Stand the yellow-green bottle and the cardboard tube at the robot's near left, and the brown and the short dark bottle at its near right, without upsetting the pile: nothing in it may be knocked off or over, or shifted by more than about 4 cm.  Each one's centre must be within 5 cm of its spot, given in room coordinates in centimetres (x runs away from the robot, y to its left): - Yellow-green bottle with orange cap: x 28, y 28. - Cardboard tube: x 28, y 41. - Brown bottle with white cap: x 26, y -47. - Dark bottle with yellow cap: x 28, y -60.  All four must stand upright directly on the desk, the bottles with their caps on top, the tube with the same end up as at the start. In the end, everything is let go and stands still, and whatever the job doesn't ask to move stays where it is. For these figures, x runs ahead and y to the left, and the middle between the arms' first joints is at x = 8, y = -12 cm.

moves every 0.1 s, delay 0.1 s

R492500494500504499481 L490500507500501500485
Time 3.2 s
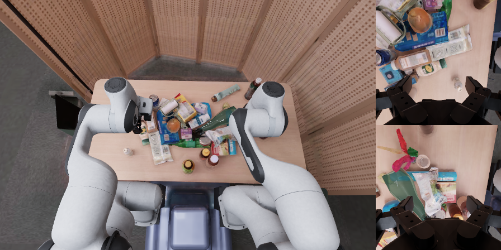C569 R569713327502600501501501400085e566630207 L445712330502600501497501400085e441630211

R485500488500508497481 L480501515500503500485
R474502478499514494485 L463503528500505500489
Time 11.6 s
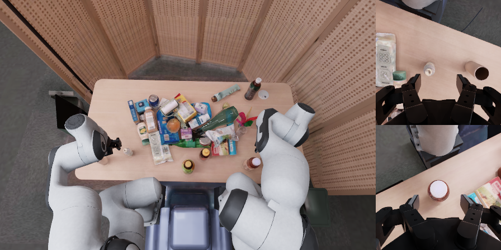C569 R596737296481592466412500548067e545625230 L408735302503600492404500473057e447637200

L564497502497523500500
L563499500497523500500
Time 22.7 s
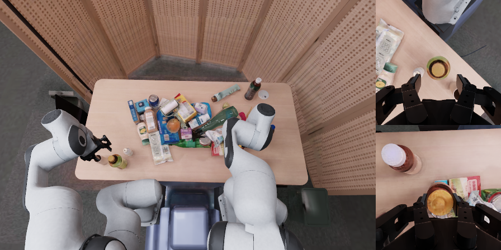C569 R576744312498599487401500510038e539630218 L398728295516597482426500432057e440635203

R563500504500521500490
R562502495500521500490
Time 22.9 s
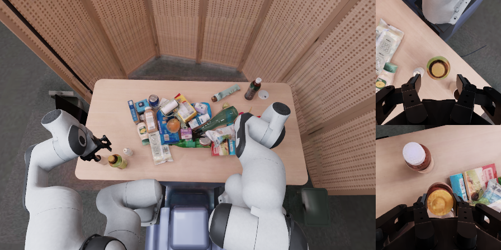C569 R589744313496599487404500527038e541627227 L398728295516597482426500432057e440635203

R561504488499521500490
R556511477499521500490
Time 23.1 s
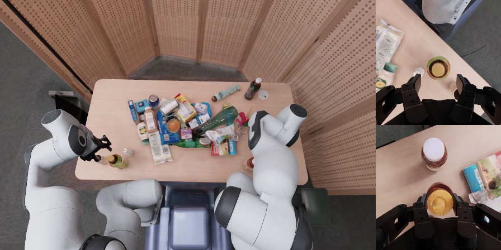C569 R600744312494599488408499539038e543626232 L398728295516597482426500432057e440635203

R552516471500520500490
R541527470500519499490
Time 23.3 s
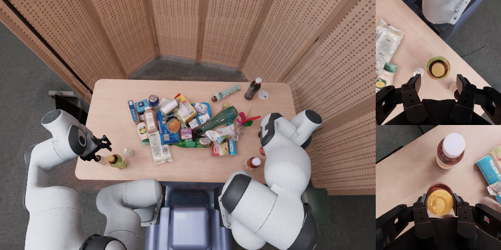C569 R614747305491599489418499557038e548624239 L398728295516597482426500432057e440635203

R530534472500518499490
R515533485500512499490
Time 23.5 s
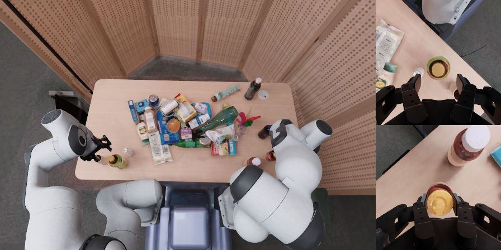C569 R622753298490599490427499568038e553623243 L398728295516597482426500432057e440635203

R508527494500507499490
R501516501
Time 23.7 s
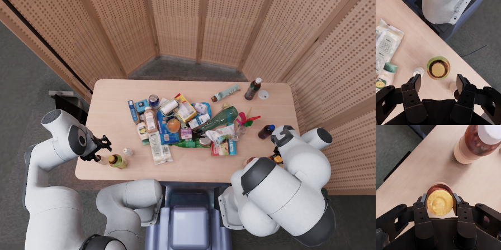C569 R625759295489599491432499573038e558622246 L398728295516597482426500432057e440635203

R500512501
R501507500
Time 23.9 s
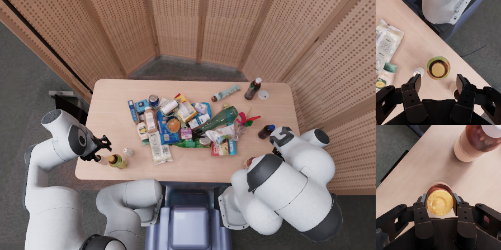C569 R625763295489599491434500575038e562621248 L398728295516597482426500432057e440635203

R501505500
R500502500
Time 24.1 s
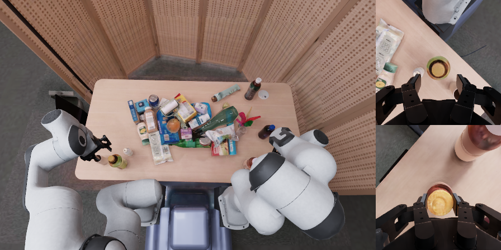C569 R625764295489599491434500575038e564621249 L398728295516597482426500432057e440635203

hold
hold
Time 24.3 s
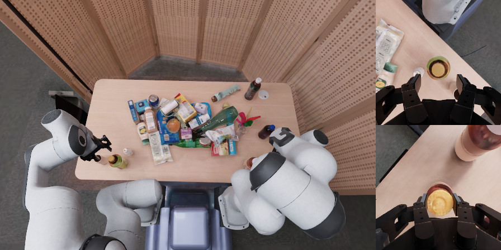C569 R625765295489599491434500575038e564621249 L398728295516597482426500432057e440635203

hold
R500501500500499500528
R500501500500499500528
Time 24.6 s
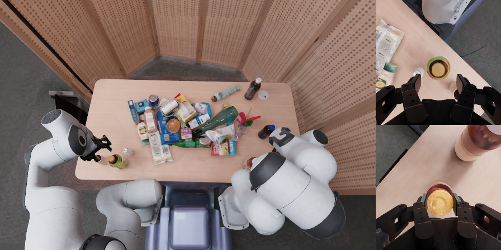C569 R625765295490599491434500575038e564621249 L398728295516597482426500432057e440635203

R500490500500500500528
R500480500500500500520
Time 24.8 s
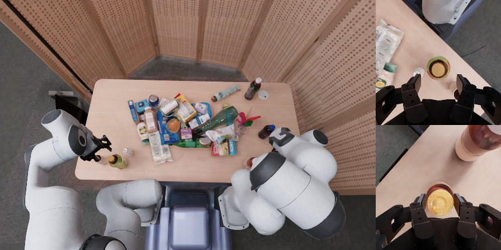C569 R625764295490599491433500575050e563621249 L398728295516597482426500432057e440635203

R501458502500500500512
R502446504
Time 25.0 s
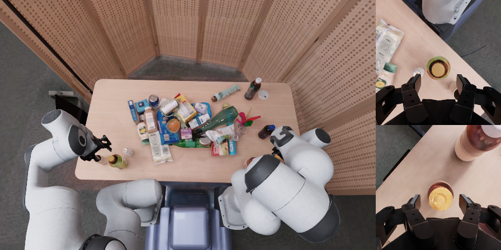C569 R626759295490599491434501575064e558622246 L398728295516597482426500432057e440635203

R503455505
R503472505
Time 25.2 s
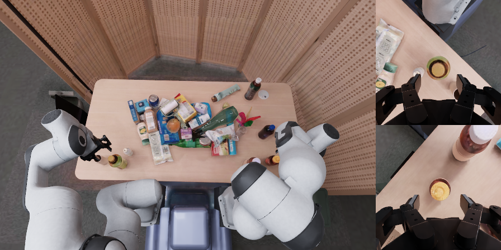C569 R627747296491599491434501575066e551623242 L398728295516597482426500432057e440635203

R501493503
R500497501
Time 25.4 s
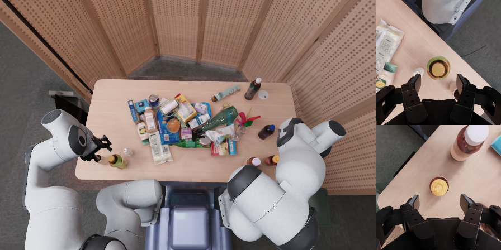C569 R628743297490599491434500575066e549623241 L398728295516597482426500432057e440635203

hold
hold
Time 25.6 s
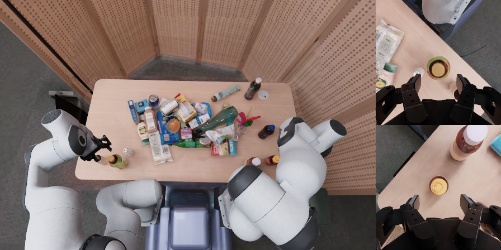C569 R628743297490599491434500575066e549623241 L398728295516597482426500432057e440635203

hold
hold
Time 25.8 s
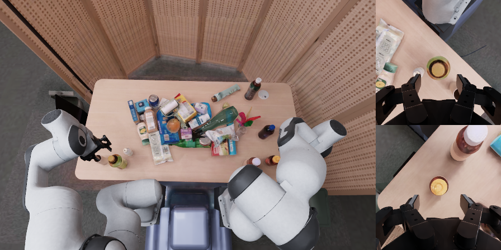C569 R628743297490599491433500575066e549623241 L398728295516597482426500432057e440635203

hold
hold
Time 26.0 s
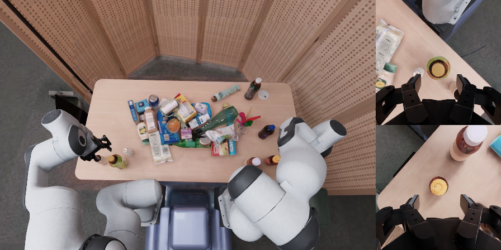C569 R628743297490599491433500575066e549623241 L398728295516597482426500432057e440635203

hold
hold
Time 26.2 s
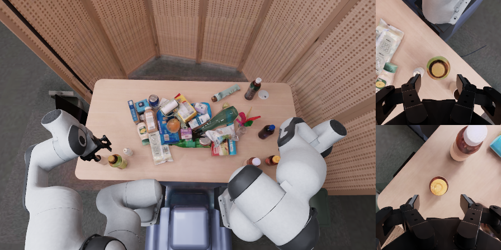C569 R628743297490599491433500575066e549623241 L398728295516597482426500432057e440635203

hold
hold
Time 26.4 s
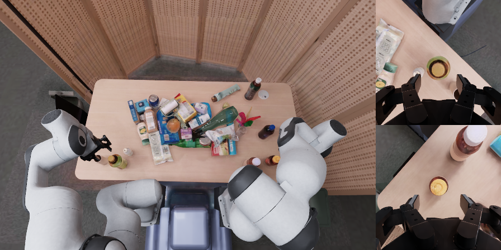C569 R628743297490599491433500575066e549623241 L398728295516597482426500432057e440635203

hold
hold
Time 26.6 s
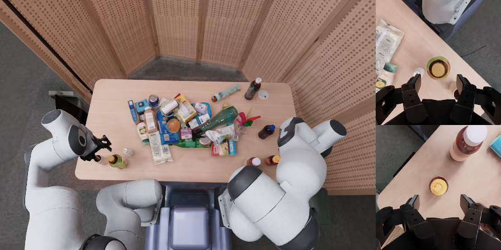C569 R628743297490599491433500575066e549623241 L398728295516597482426500432057e440635203

hold
hold
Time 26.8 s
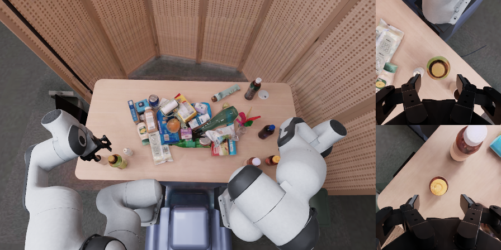C569 R628743297490599491433500575066e549623241 L398728295516597482426500432057e440635203

hold
hold
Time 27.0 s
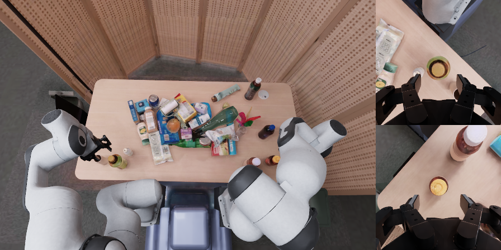C569 R628743297490599491433500575066e549623241 L398728295516597482426500432057e440635203

done
